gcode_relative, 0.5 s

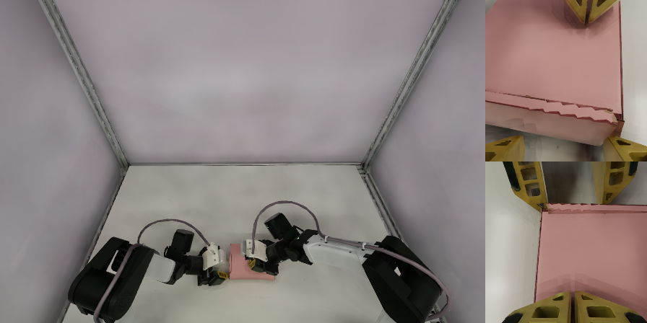R 250 2 53, 1 66 -75, 100 0 1, 0. L 252 91 20, 12 -85 -51, -99 -15 2, 45. Camera -73 42 861, 70 -2 -71, -1 -100 1

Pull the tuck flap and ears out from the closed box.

T2 G91 G1 X-10.5 Y0.7 Z7.0 A0.1 B0.1 C0.4 S45.2
